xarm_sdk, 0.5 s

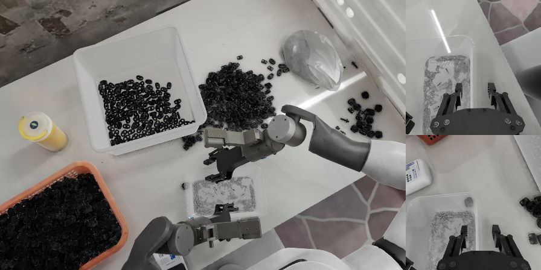R 318 -81 53, 16 69 -71, 90 -40 -19, 40. L 174 -77 54, -10 -59 -80, -90 40 -19, 40. Camera 163 24 1016, 25 -14 -96, -49 -87 0
right.set_servo_cartesian([318.1, -81.5, 52.5, -164.8, -43.0, 55.4])
right.set_gripper_position(466)
left.set_servo_cartesian([174.0, -77.2, 54.2, -166.6, -34.9, -121.8])
left.set_gripper_position(474)

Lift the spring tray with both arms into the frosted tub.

right.set_servo_cartesian([317.5, -75.6, 47.1, -164.6, -43.0, 55.3])
right.set_gripper_position(0)
left.set_servo_cartesian([171.9, -82.3, 49.4, -166.0, -35.2, -122.2])
left.set_gripper_position(0)
